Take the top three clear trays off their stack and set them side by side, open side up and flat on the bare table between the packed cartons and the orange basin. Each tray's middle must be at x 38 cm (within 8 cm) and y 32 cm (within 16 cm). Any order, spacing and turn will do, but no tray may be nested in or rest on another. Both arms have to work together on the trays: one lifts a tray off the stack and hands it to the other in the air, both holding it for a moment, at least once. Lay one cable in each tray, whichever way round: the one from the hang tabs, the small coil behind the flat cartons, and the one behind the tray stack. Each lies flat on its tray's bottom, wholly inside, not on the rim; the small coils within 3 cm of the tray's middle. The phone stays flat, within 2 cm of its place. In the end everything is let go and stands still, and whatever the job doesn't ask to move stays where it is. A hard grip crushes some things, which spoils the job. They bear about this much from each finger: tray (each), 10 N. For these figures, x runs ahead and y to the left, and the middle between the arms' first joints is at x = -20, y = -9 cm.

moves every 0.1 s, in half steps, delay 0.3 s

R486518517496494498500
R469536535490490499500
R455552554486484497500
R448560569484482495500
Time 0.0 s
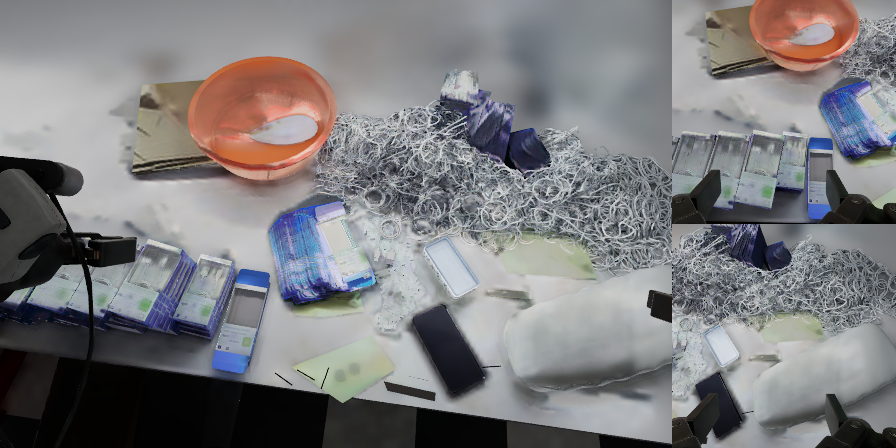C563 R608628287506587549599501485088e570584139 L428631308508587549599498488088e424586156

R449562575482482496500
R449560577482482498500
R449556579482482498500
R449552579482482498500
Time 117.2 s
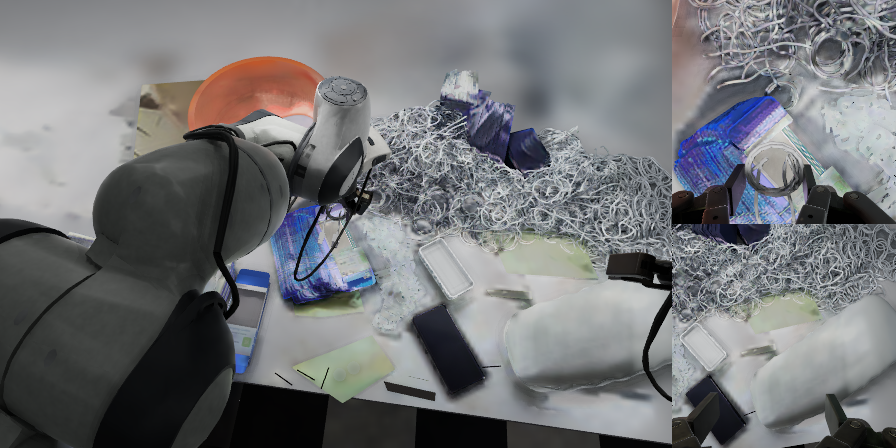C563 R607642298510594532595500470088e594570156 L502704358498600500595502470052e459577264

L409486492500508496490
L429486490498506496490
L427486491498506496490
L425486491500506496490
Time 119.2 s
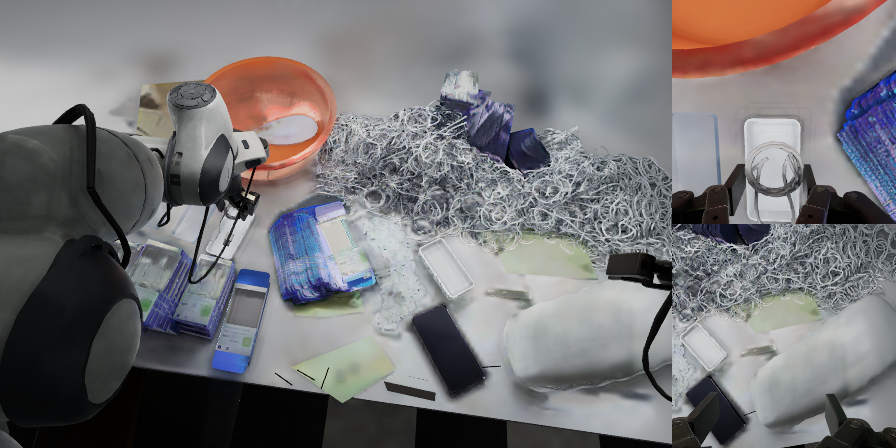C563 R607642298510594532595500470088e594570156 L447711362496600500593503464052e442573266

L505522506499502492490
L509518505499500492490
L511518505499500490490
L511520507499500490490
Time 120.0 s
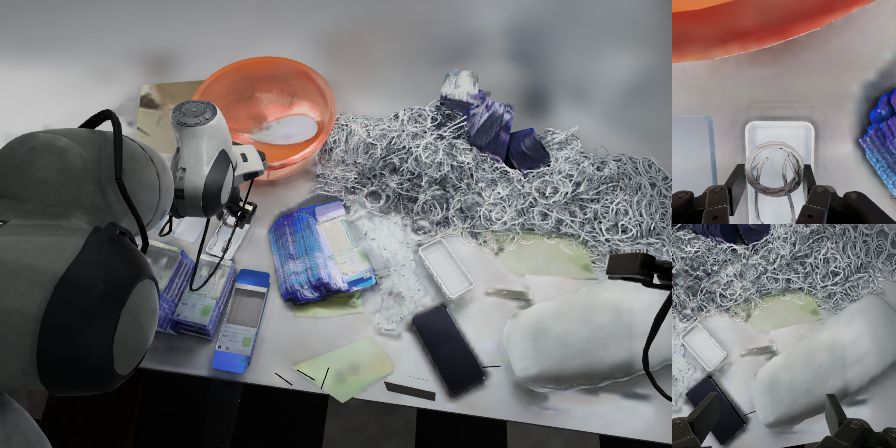C563 R607642298510594532595500470088e594570156 L444720362496600500593504463052e443577271

L515502509499502490490
L515500509501500490490
L513500509501500490490
L511500507499500492490
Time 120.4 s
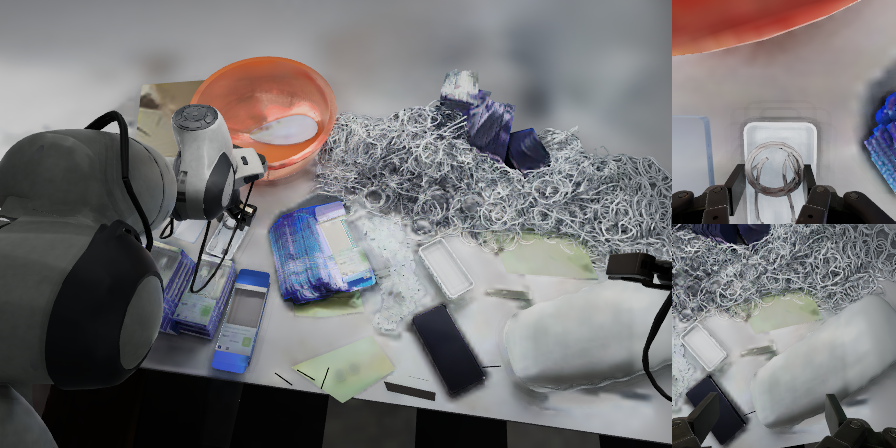C563 R607642298510594532595500470088e594570156 L444722362495600500593504463052e443578272

L507502505
L504502502
hold
hold
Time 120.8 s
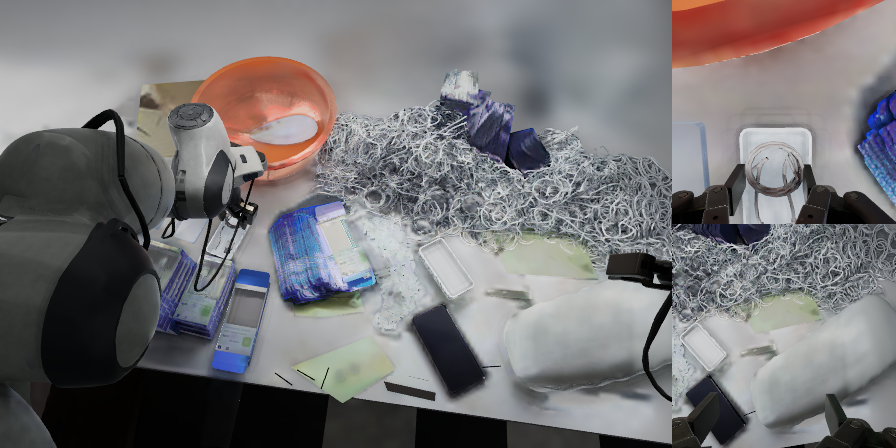C563 R607642298510594532595500470088e594570156 L446721363499600500593501463051e442578272

hold
hold
hold
hold
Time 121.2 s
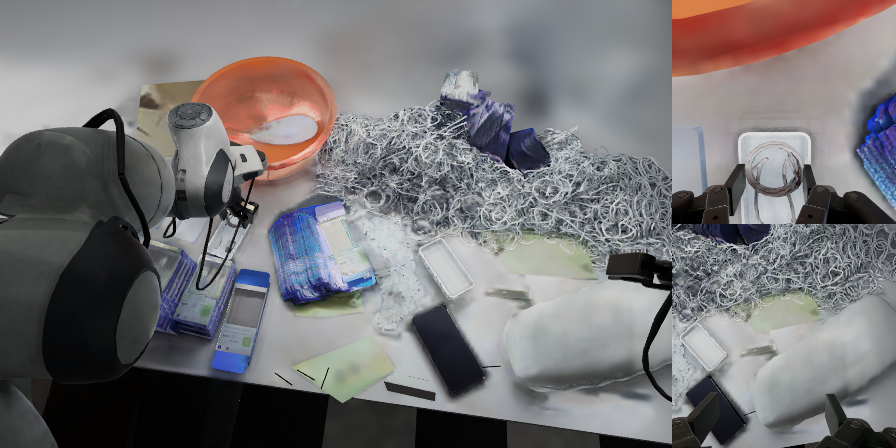C563 R607642298510594532595500470088e594570156 L446722363500600500593500463051e442578273

hold
hold
hold
L498502498
L498506496
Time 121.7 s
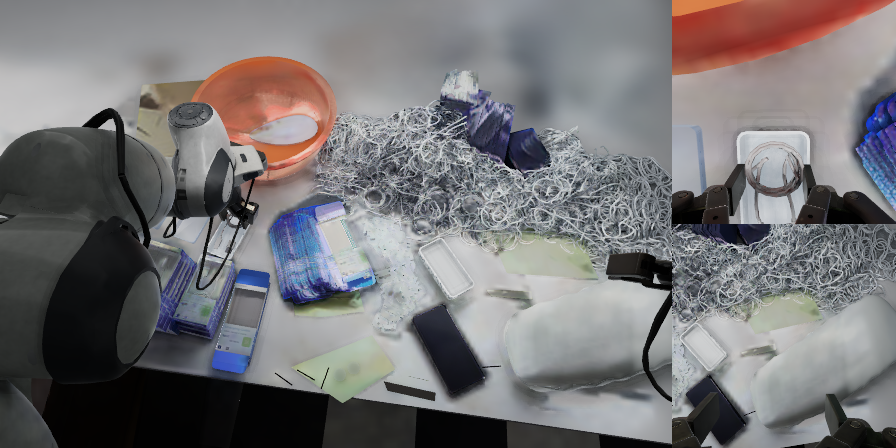C563 R607642298510594532595500470088e594570156 L446722363500600499593500463051e442578273

L498506496
L498506496
L498506496
L498506498
L498506498502500502515
L498504498502500502515
L498502500502500502515
L498500500502500502511
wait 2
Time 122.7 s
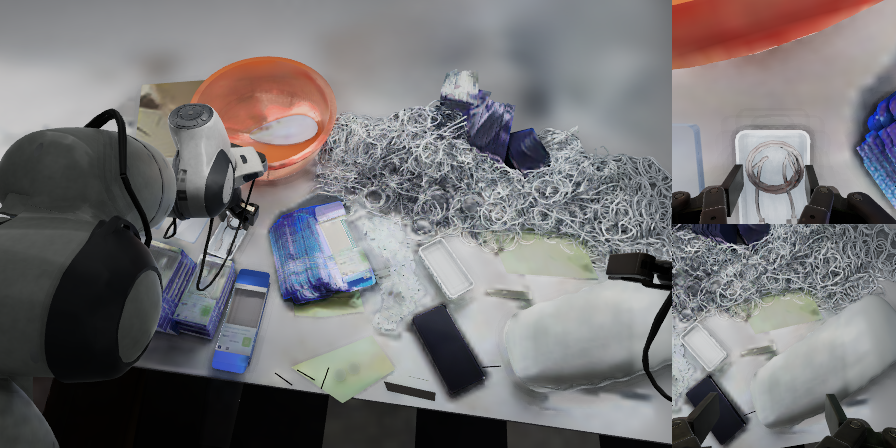C563 R607642298510594532595500470088e594570156 L446723363500600499593500463061e442579273

hold
hold
hold
hold
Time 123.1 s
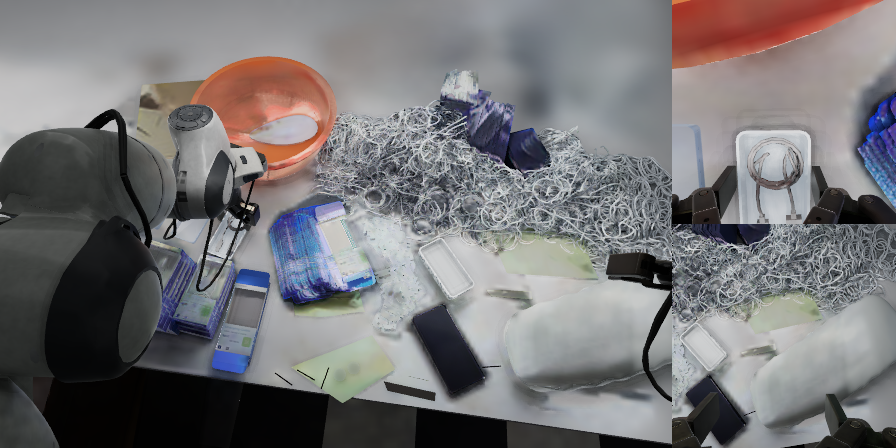C563 R607642298510594532595500470088e594570156 L446723363500600500593500463066e442579273

hold
hold
hold
L498478498500506500500
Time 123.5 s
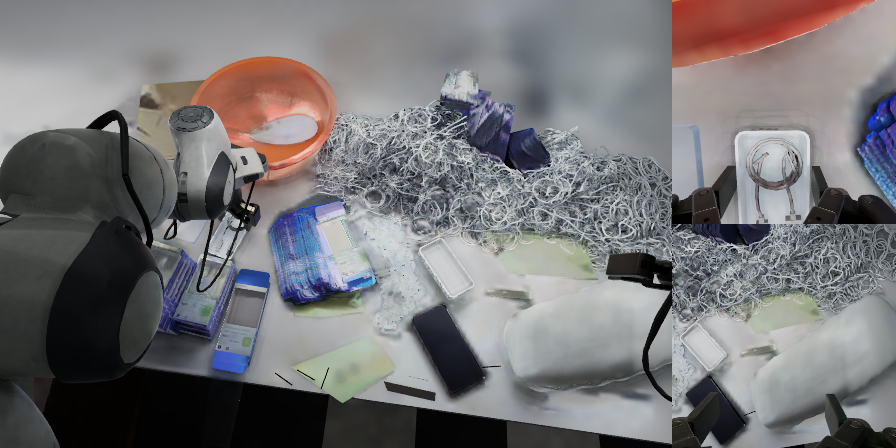C563 R607642298510594532595500470088e594570156 L446723363500600500593500463066e443579273

L500458496500512500500
L507428493500522500500
L515406491498532500500
L545398490496542500522
L576400491496548500522
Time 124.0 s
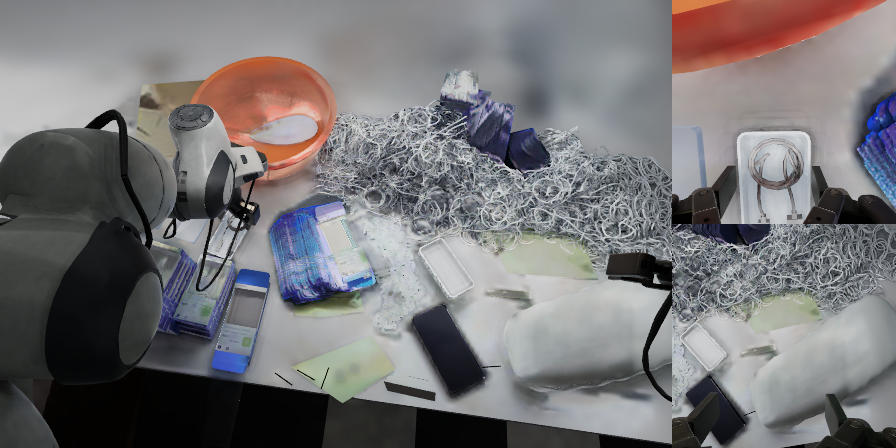C563 R607642298510594532595500470088e594570156 L446721363499600501592501461066e442578272

L596426497496544500521
L603452505496540500510
L595472511496534500500
L590484518496534502500
